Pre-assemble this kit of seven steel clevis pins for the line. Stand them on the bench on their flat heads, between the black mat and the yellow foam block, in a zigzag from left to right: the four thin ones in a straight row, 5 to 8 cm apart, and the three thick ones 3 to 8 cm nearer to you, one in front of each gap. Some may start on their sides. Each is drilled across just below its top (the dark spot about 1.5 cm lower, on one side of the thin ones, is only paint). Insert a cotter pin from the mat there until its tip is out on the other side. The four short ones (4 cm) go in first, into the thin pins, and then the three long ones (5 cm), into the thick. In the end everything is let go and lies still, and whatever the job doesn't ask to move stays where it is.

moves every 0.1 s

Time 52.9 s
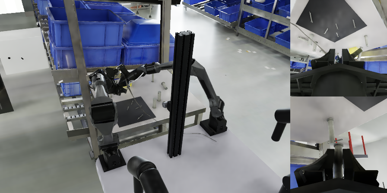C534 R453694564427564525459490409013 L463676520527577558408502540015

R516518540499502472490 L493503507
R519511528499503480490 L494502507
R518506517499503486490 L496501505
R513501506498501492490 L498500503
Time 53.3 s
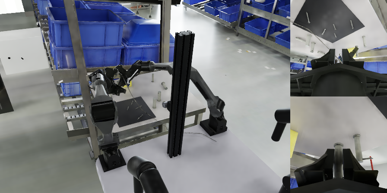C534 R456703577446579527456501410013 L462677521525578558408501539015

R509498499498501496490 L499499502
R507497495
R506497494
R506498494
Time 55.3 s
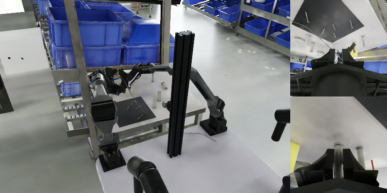C534 R459710577449582527455501411013 L461677521525577558408501538015

R500501498
hold
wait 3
R499501500 L499506503498498501500
R499503500 L497512507497495501500
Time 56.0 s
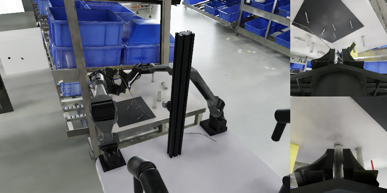C534 R459710577449582526455501411013 L461678522524578558407500538015

R499505500 L496524517494491501500
R499507501 L495535524493487502500
R499508501 L500547530493486503500
R498508501 L505554534494486504500
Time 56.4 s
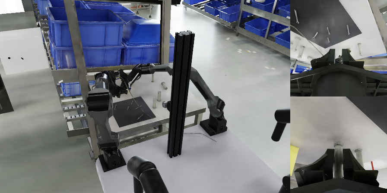C534 R459711576449582526455501411013 L461687529517582555404502528015

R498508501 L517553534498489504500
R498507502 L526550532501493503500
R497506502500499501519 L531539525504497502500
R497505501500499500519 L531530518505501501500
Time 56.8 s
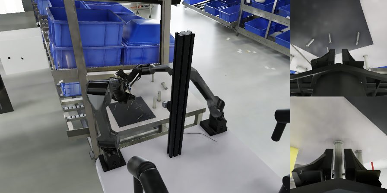C534 R459711576449582526455500411023 L470707541509585552401501516015

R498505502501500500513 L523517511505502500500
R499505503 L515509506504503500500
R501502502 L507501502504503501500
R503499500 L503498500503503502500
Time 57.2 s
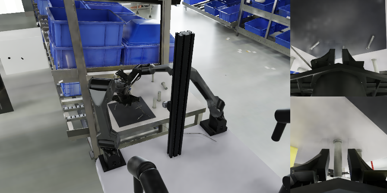C534 R459711576448582526455500411030 L474711543511584553401503516015

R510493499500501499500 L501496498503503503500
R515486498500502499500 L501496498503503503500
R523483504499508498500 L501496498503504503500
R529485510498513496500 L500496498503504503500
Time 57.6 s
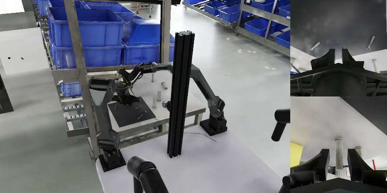C534 R463707576450582528452500412030 L475712543510584553401502516015

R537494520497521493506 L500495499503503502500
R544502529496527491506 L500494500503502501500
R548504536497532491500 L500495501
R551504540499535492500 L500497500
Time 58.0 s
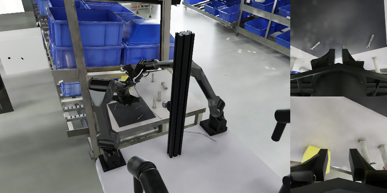C534 R475706584465586537429501430035 L475711543510583555402500518015

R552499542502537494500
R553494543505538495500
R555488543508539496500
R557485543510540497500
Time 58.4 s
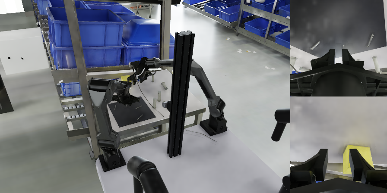C534 R489704595484585550407504465035 L475710542510583555402500518015

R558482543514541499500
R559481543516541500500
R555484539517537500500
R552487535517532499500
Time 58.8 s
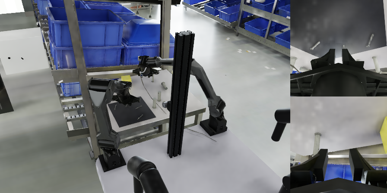C534 R502699606502577564400499505035 L475710542510583555402500518015

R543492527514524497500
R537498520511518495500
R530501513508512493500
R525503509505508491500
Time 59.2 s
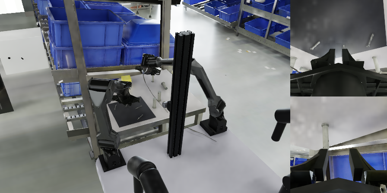C534 R507697610508571570402492520035 L475710542510583555402500518015

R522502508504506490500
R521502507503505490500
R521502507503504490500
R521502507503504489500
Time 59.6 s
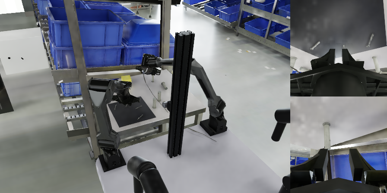C534 R508697611510570570402493521035 L475710542510583555402500518015

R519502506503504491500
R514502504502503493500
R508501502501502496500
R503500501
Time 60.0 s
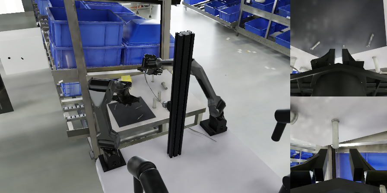C534 R512698612517568571403499524035 L475710542510583555402500518015

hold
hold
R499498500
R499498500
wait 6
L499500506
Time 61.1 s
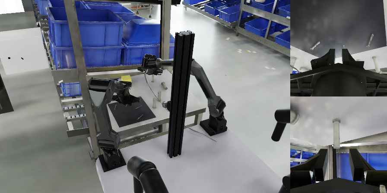C534 R512698612517568571403500524035 L474710542510583555402500519015

L498500511499501500500
L497499519500502500500
R500499500 L496499525500503500500
L496500524
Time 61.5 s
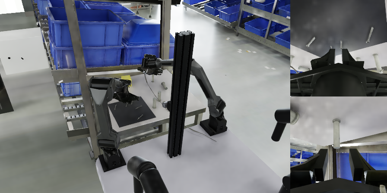C534 R512698612517568571403500524035 L473710548512582556402500521015

L496501521
L498501513
L499501507
L500500503
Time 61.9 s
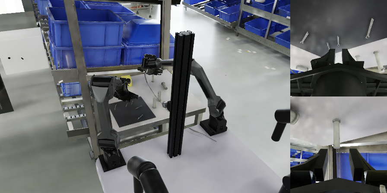C534 R512698612517568571403500524035 L473710552512582556402500522015

hold
hold
hold
hold
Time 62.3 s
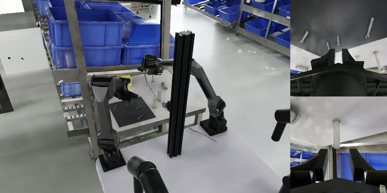C534 R512698612517568571403500524035 L473710552512583555402500522015

hold
hold
hold
hold
R500503501 L501502500500501500500
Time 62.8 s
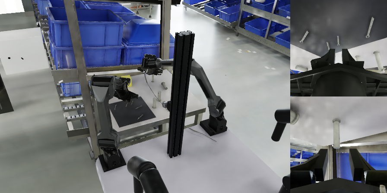C534 R512698612517568571403500524036 L473710552512583555402500522015

R500506503 L501505500
R500516506 L501509500
R501525509 L500512501
R501532511 L500514501
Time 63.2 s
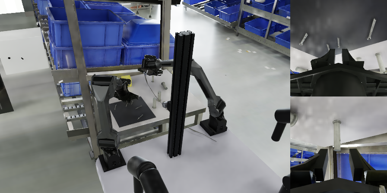C534 R513699613518568571403500525036 L473712552513583554403501523015

R502536511 L499515499
R502532509 L499512498
R502527507 L499509499
R502520504 L500506499
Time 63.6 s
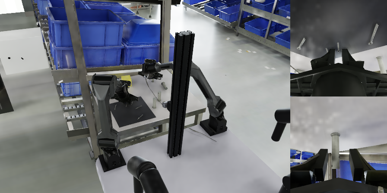C534 R513708616517568572403499524036 L473715553513583555403501523015

R502515503 L500506498
R502511501 L500506496
R502509500 L500506496
R502509500 L500506496
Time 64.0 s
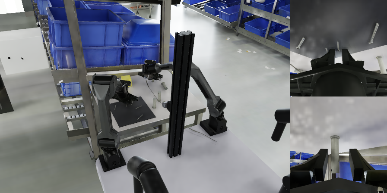C534 R513710617517567572403499524036 L473715553513582555403500523015

R502508500 L500506496
R502508500 L500505496
R502507500 L500505495
R501505500 L500505495
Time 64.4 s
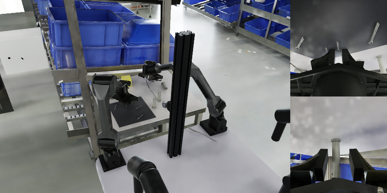C534 R513711617517568571403500524036 L473715554513582556403500522015

R500502500 L500505495
L500505495
L500505495
L500505495
R500500500500500500464 L500505495497500501495
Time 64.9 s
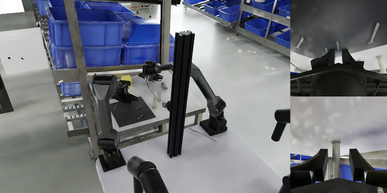C534 R513712617517568571403500524036 L473715554513581557403500522015

R500500500500500500464 L500505495497500501495
R500500500500500500480 L500505495497500500493
R500500499500500500488 L501505495497501500494
R500500500500500500488 L501504495497501500495
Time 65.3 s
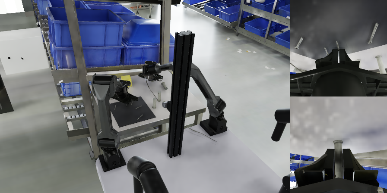C534 R513712617517568571403500524013 L473715554513581557403500522002

R500500500500500500488 L501505495
L501504495
L501504495
L501504496
R500499500 L501503496
R500498500 L501502496
R499495499500498500490 L501497497
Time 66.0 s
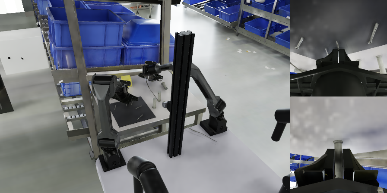C534 R513712617517568571403500524013 L473715554513582556403500523001

R498491498500496500490 L502492498497500499500
R494485496500490501490 L504481501496498497500
R491479494500484501490 L505469506497497495500
R486474488500475502490 L510459512498496491500
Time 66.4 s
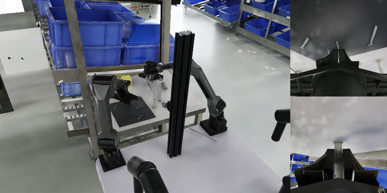C534 R513711616512569571401500516013 L473715551513586549402503521001

R483471483501469502490 L514449520500496488500
R481471474502464503490 L517448522501496486500
R481472468503462504490 L518452520501497485500
R482474460503462505490 L519457518501498485500
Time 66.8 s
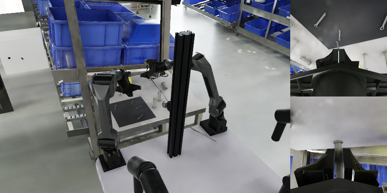C534 R509703607482569570403500475013 L480703556525586544403520516001

R483475454503462506490 L520460517501500485500
R485477447504462507490 L521459516501501484500
R487478442504463508490 L522457516502502484500
R490480435504463509490 L524454514503503483500
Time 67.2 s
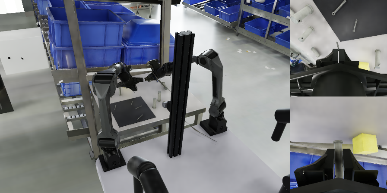C534 R507697592456566561418499442013 L486696559537584540407533515001

R493481430504464510490 L526451513503504483500
R496483425503464512490 L526448511504506482500
R499484422504465514490 L526446509504506482500
R493486424502467517490 L524450505505506483500
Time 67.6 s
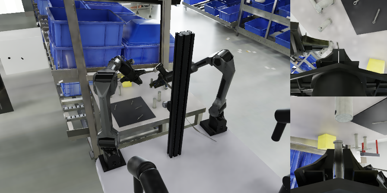C534 R509693569431560541450501414013 L493686561552577536415548519001

R486487426502468519490 L523453503505506484500
R474486439503472523490 L520463500505505487500
R464484449504475526490 L517471499505504490500
R459481468507483529490 L514479498505502493500
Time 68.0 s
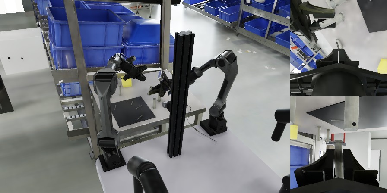C534 R506692547413547516484505401013 L499679561562571534421557524001

R459481483509489530490 L513485496505501494500
R466482498510497527490 L513489495505501495500
R474480507509503524490 L513489495505500495500
R482481510505505520490 L511485496506499495500
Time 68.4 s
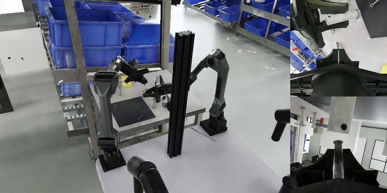C534 R496692541405529509496518402013 L501684559563571531422558524001

R487481511502506516490 L510483497506499495500
R491482510499505514490 L509481498506499495500
R492482509497505513490 L508480499506499495500
R493482508496504512490 L507478500506499495500
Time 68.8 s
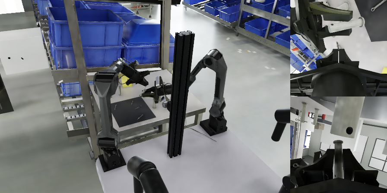C534 R495692541404525510495521402013 L503686557563571532422558524001

R493482508496504512490 L506476502506499495500
R494482508497504511490 L505475502506499495500
R495483506498503510490 L505475502506499495500
R496485504499502508490 L504480502505500496500
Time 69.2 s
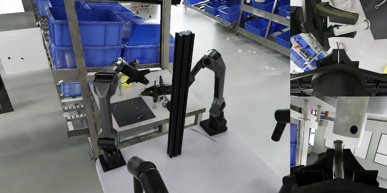C534 R494691543403521513491518402013 L503683557564569534423559525001

R497488502500501506490 L503487502503500498500
R498492501500500504490 L502493502
R499495500 L501495502
R499498500 L500497501
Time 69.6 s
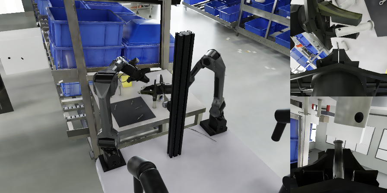C534 R493688543402516514489517402013 L504680558565567535424560527001

hold
hold
hold
R500500501 L500500499500501501500
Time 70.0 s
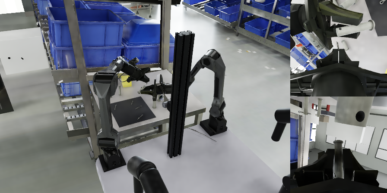C534 R493688543402516514489517402013 L504680558566567536425560526001

R501500502 L500501498500502503500
R501500503501501499490 L500502496499503506500
R502500504 L500504493498505510500
R502500504 L499506491498506512500
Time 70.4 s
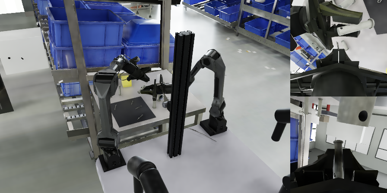C534 R493687544402515514489517402013 L504679557562570534422555529001

R502501504 L498508491497506513500
R501501502 L497508494497504511500
L496508496498503509500
L497509498498501506500
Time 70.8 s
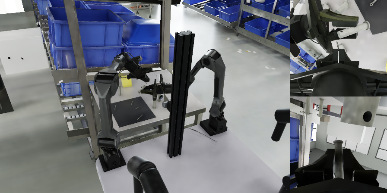C534 R493687544402515514488517402013 L504678555556576531418547532001

L497509499498501503500
L498508500
L498508500
L498508501
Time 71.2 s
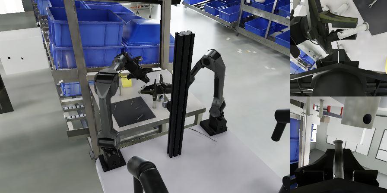C534 R493688545402516514488517402013 L504679555556577531418547532001

L498507501
L498505501
L498503500
L498501500
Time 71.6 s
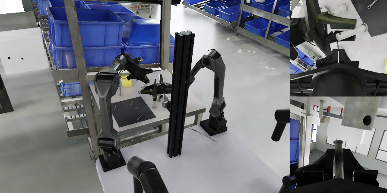C534 R493688545402517514488517402013 L504680555555578530418546532001

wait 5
L500501500
L499502500
L499502500
hold
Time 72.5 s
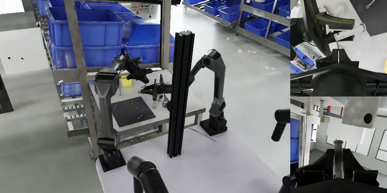C534 R494688545402516514488517402013 L503680555555578530417546533001

hold
L501502500
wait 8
R502500505500502500490
R504500510500503500490
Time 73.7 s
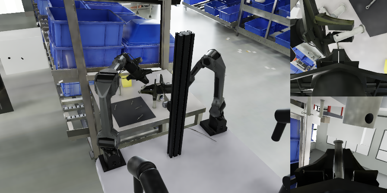C534 R494688545402516515488517402013 L503681555555578530417546532001

R503500509
R502500506
hold
hold
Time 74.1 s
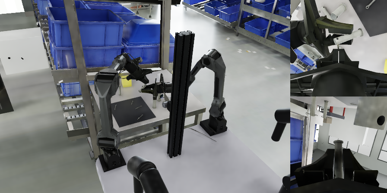C534 R494688547403516517486518403013 L503681555555578530417546532001

hold
hold
R501500502
R501500503500501500490
R501500502
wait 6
R501500503
R501500504
R501500503
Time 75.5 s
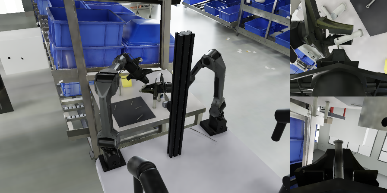C534 R495688548403517517486518403013 L503681556555578530417546532001

R501500502
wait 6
L500500500
L500500502
L501499507
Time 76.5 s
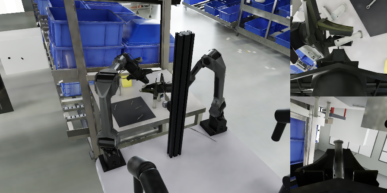C534 R495688549403517518485518403013 L504681556555578530417546532000

L503499510
L502495515
L500491518
R500499501500501500490 L493486520502498502500
